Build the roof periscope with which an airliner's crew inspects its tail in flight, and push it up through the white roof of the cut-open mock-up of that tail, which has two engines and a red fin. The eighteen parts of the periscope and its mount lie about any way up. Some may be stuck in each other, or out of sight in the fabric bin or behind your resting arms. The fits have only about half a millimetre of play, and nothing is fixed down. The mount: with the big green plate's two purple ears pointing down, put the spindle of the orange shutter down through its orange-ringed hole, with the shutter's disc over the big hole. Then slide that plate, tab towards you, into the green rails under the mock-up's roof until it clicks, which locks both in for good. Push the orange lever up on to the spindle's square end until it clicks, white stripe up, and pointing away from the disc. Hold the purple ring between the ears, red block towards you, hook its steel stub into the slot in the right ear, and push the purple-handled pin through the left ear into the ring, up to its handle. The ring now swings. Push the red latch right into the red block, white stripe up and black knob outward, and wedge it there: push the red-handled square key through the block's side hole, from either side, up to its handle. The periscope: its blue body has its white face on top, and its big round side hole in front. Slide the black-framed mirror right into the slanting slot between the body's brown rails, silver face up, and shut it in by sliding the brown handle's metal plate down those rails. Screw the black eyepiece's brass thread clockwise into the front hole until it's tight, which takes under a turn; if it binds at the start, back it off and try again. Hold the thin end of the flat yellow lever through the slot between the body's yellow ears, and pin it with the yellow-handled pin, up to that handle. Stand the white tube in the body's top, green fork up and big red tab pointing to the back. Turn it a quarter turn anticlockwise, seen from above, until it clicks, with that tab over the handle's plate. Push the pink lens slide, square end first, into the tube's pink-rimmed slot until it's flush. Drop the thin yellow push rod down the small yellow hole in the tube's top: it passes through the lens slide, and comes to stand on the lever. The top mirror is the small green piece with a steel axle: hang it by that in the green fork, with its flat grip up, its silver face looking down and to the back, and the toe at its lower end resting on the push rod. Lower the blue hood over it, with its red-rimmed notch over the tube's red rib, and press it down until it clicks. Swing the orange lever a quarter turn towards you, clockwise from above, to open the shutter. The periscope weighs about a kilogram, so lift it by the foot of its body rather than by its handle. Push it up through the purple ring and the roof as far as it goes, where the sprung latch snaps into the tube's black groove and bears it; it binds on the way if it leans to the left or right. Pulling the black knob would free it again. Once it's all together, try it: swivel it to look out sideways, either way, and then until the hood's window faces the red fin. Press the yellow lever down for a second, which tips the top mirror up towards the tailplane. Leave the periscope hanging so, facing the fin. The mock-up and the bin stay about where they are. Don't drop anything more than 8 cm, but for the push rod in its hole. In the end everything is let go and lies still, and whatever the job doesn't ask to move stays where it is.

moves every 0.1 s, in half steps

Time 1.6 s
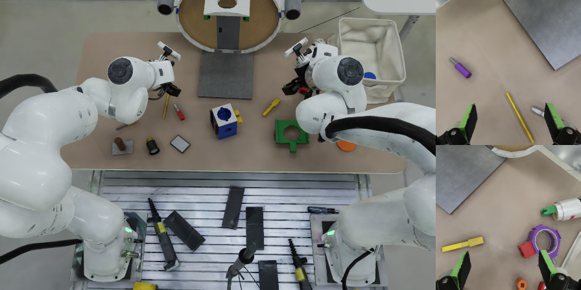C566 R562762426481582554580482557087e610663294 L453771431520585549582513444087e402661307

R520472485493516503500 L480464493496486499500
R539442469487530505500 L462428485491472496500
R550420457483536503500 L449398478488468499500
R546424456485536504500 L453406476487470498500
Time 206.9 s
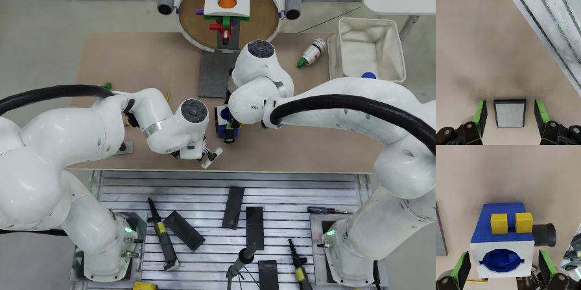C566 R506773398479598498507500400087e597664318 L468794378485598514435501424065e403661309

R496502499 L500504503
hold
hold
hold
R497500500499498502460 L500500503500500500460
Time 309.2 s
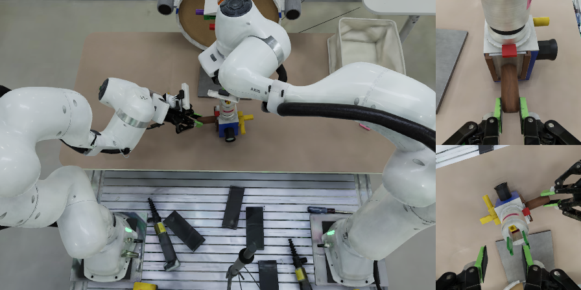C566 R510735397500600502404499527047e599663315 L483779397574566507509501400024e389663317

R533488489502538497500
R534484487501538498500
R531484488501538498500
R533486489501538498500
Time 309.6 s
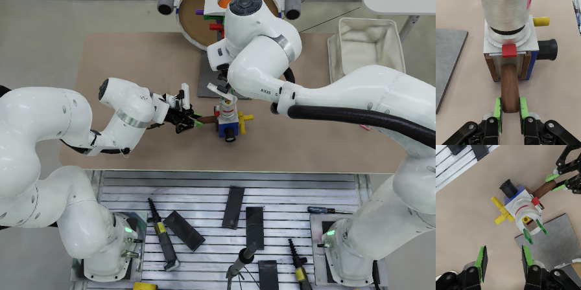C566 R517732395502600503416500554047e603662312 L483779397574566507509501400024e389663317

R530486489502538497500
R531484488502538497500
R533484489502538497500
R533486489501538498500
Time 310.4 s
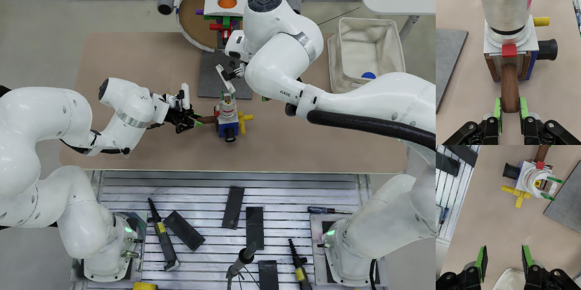C566 R530725390506600503461500592047e610662304 L483779397574566507509501400024e389663317

R530492492502538497500
R533494492504538498500
R532496493504538498500
R531498495503538500500
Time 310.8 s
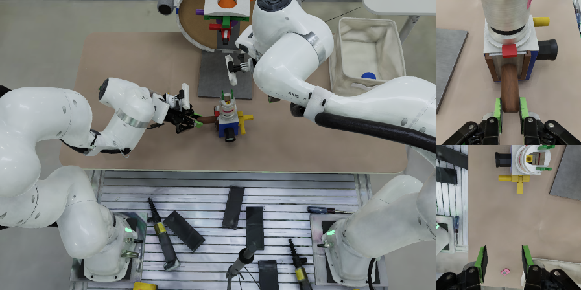C566 R536724388508600503489498599047e613662301 L483779397574566507509501400024e389663317

R531498495503538500500
R532498493504538498500
R530500492504538498500
R531502495502538497500
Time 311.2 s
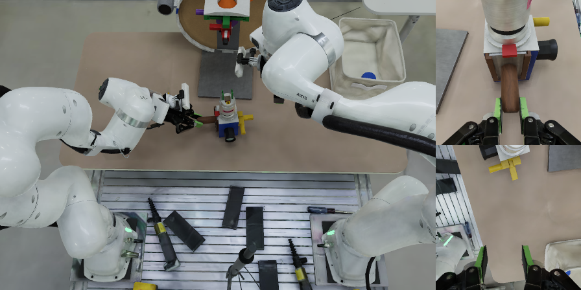C566 R543724387510599502518496598047e615663297 L483779397574566507509501400024e389663317

R533502499504538498500e499502477
R531504498504536498500e499504474
R531504495504536498500
R531506495503538500500
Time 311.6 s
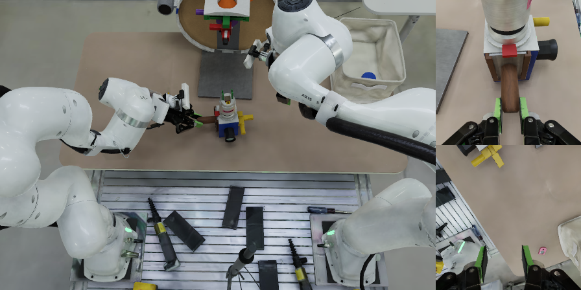C566 R549724386512599502545493589047e615663293 L483779397574566507509501400024e389663317

R531506498503538500500
R531508498504538498500
R530508496504538498500
R528508498504534498500
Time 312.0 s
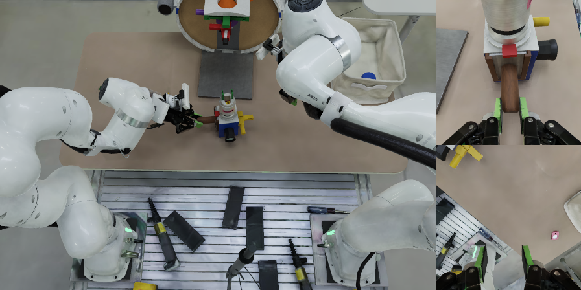C566 R555725386514599501568490573047e615664290 L483779397574566507509501400024e389663317

R524506500503528500500
R518506498503522500500
R508504499501512498500
R508504499501510498500
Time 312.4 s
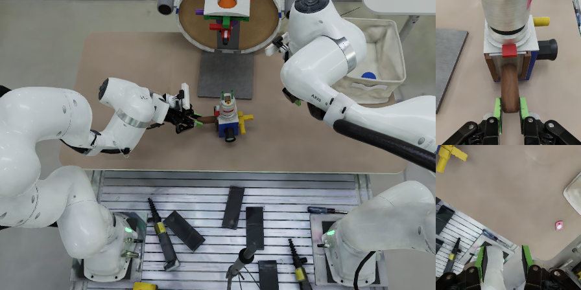C566 R559726386514599500577488562047e616664288 L483779397574566507509501400024e389663317

R512504501501514498500
R516506502503518500500
R516506499503518500500
R511504498503512500500
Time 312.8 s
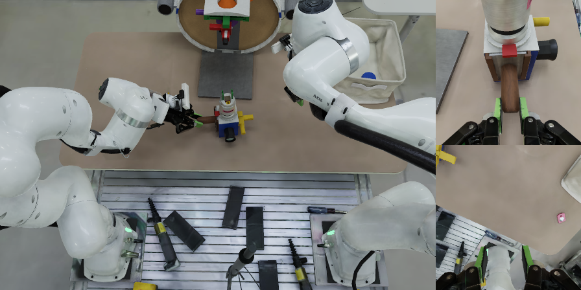C566 R561727386515599500584487553047e615664287 L483779397574566507509501400024e389663317

R504504501
hold
hold
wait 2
R513506502501516498500
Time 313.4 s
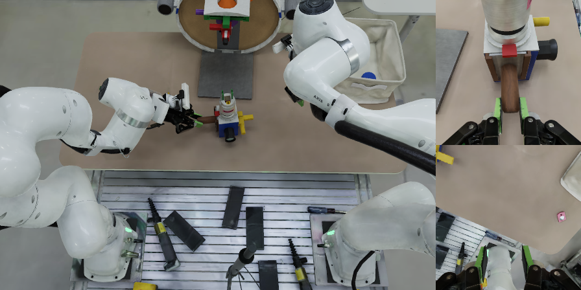C566 R562728386515599500586487549047e615665286 L483779397574566507509501400024e389663317

R528510503504534498500
R533512502504538498500
R530512499504538498500
R530514499504538498500
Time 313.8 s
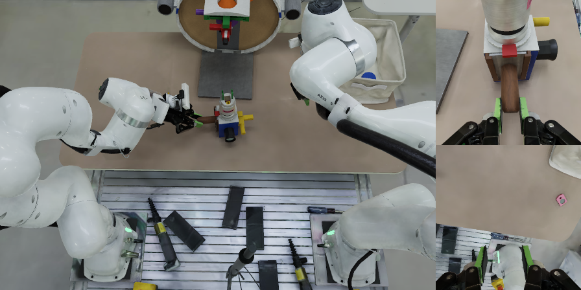C566 R568730387517599499595484527047e615665284 L483779397574566507509501400024e389663317

R530516502504538498500
R530516502507536497500
R529516501507536497500
R530518502505538496500
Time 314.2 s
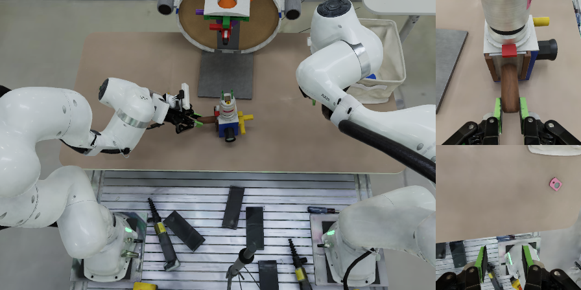C566 R575733387518598497598482495047e613666281 L483779397574566507509501400024e389663317

R530518502504538498500
R529520504505538496500
R529520504507538497500
R529520504507536497500
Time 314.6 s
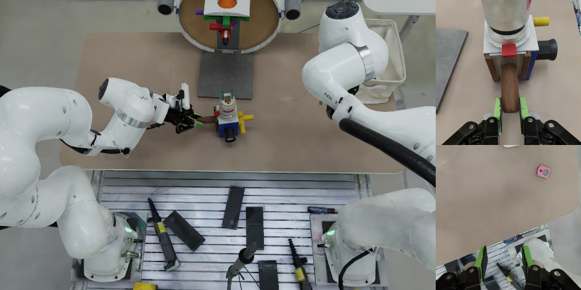C566 R581738388519598495592480466047e611666280 L483779397574566507509501400024e389663317

R531520505507536497500
R530524506505538496500
R530524506505538496500
R529526508505536496500
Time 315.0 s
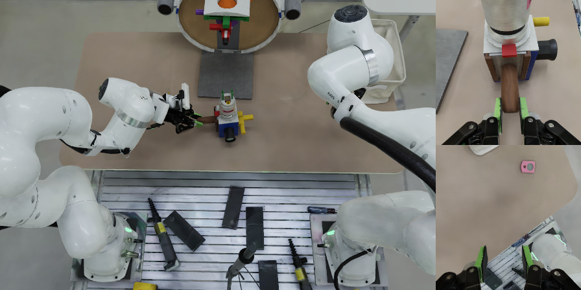C566 R588742390520598494578480441047e609666279 L483779397574566507509501400024e389663317

R529526508505536496500
R529530508505538496500
R530530509505538496500
R529530511505536496500
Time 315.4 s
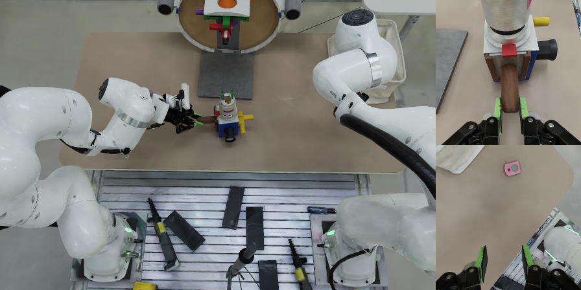C566 R594748391521597492558481421047e606666280 L483779397574566507509501400024e389663317

R529532511505536496500
R530534514506538495500
R530536514506538495500
R531536515506536495500
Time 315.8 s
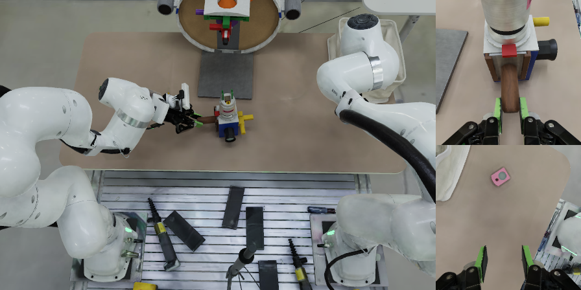C566 R601755394521597490533483407047e603665283 L483779397574566507509501400024e389663317

R532536513506536495500
R531538515506536495500
R530540516506536495500
R532542518506538495500
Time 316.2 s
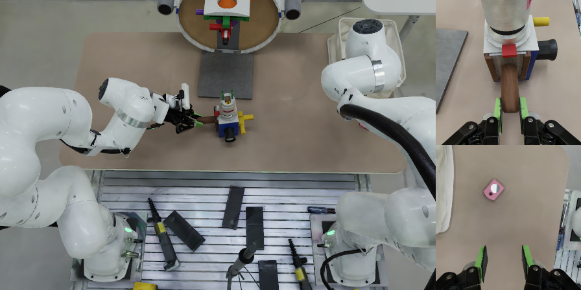C566 R607762396521597488509486401047e602664287 L483779397574566507509501400024e389663317

R533542516505538493500
R530542516506536492500
R530540516507536493500
R532542518506536495500
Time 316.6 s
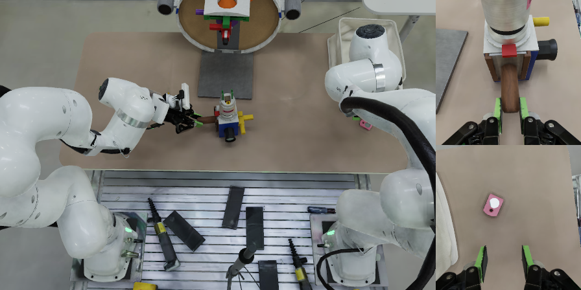C566 R614772399522597487477492403047e601663295 L483779397574566507509501400024e389663317

R533542516506536495500
R518526513503520495500
R515520510502518497500
R516518509503524495500
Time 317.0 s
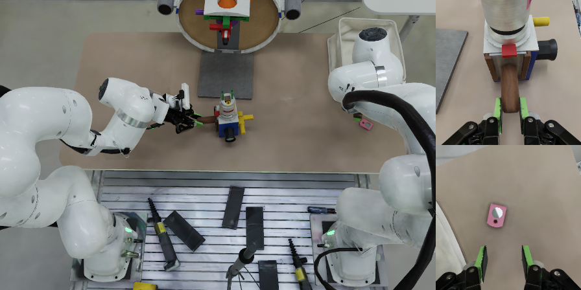C566 R619777402522597485459495409047e601662301 L483779397574566507509501400024e389663317

R522526511502522497500
R510518510501512498500
R507510505501510498500
R508508506502512497500
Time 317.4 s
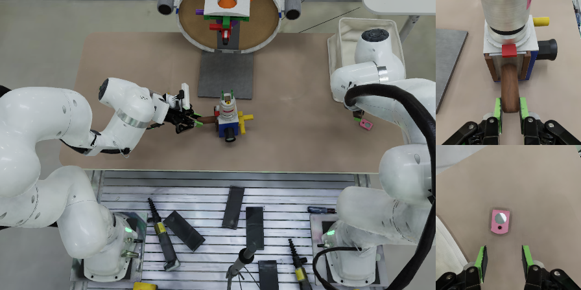C566 R621780403521596484450497414047e602662305 L483779397574566507509501400024e389663317

R511514505502510497500
R510514507501510498500
R509512504501510498500
R508510506501510498500
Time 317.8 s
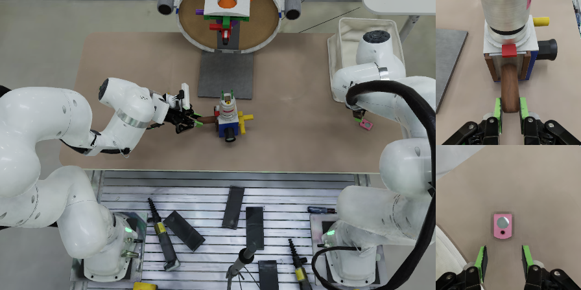C566 R623783404521596483443498418047e603662308 L483779397574566507509501400024e389663317

R508510506502508497500
R505506503
hold
hold
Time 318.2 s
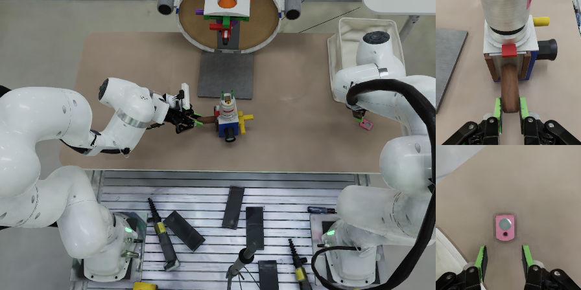C566 R624784404521596484440500420047e603662309 L483779397574566507509501400024e389663317

hold
R503514500
R504526498
R505532496
R504518498
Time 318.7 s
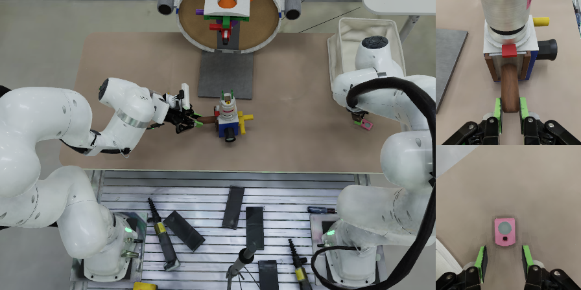C566 R625789404522596484440500420047e604662311 L483779397574566507509501400024e389663317

R504512498
R503512500
R504516498
R503510500
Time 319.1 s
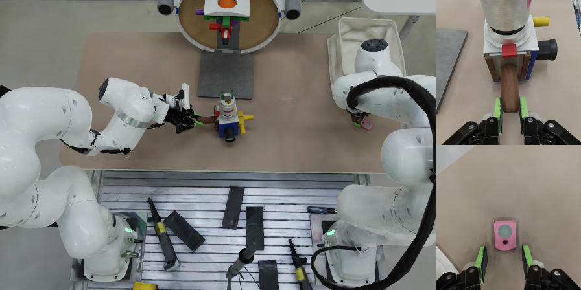C566 R625791403522596484440500420047e605662313 L483779397574566507509501400024e389663317

R503510500
R503512500
R504514498
R504508498
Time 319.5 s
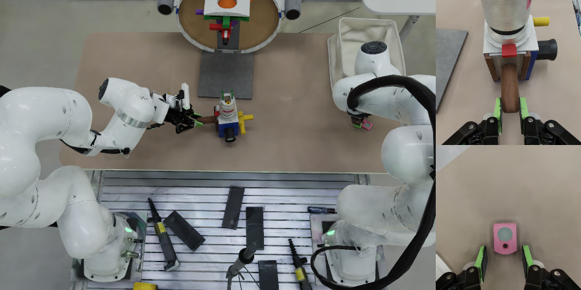C566 R626794403522596484440500420047e605662314 L483779397574566507509501400024e389663317

hold
hold
hold
R500500500500500500460
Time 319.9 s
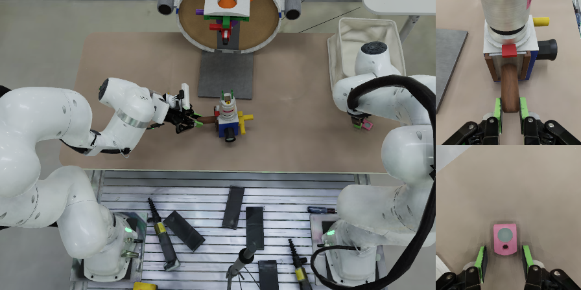C566 R626794403522596484440500420047e605662314 L483779397574566507509501400024e389663317

R500500500500500500460
R500500500500500500460
R498500499500500500465
R498500499500500500470
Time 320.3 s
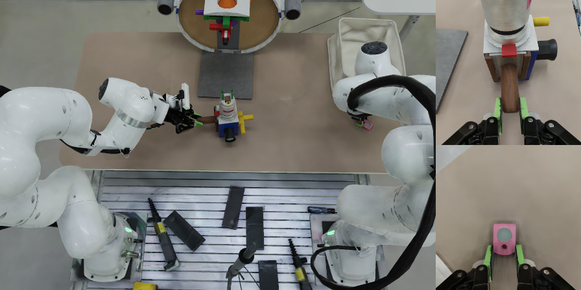C566 R626794403522596484440500420030e605662314 L483779397574566507509501400024e389663317

R498500499500500500470
R500500500500500500470
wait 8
R493474495500496500490
R487448491500492500490
R465442477500482500490
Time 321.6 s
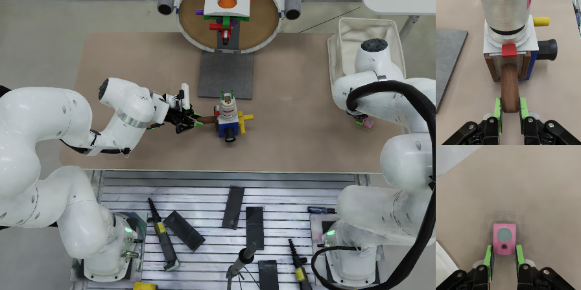C566 R624787402523596485444500417030e603662308 L483779397574566507509501400024e389663317

R448462466500472500490
R456488471500478500490
R458488473502478501490
R451486472500470503490
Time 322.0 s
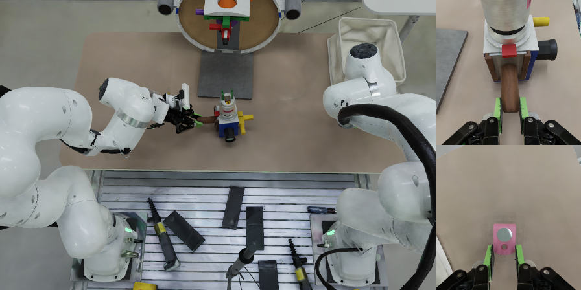C566 R616784397525596489458501409030e600663298 L483779397574566507509501400024e389663317

R452488471499476502490
R454486468500476500490
R452486471499470502490
R455488473502478501490
